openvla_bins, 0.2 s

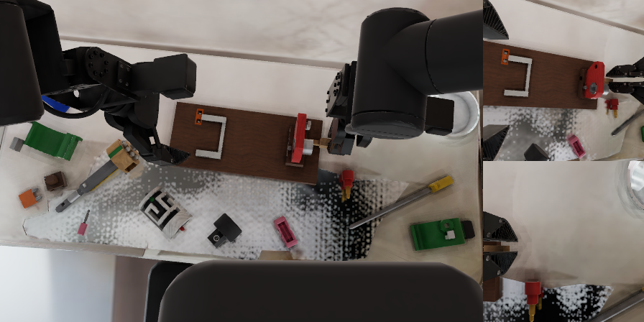R 165 -30 847, -1 21 98, -14 97 -21, 13. L -82 -56 764, 49 19 85, -2 98 -21, 100. Camera 855, 0 -21 -98

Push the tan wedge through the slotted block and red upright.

125 128 128 128 128 128 0 128 128 128 128 128 128 236
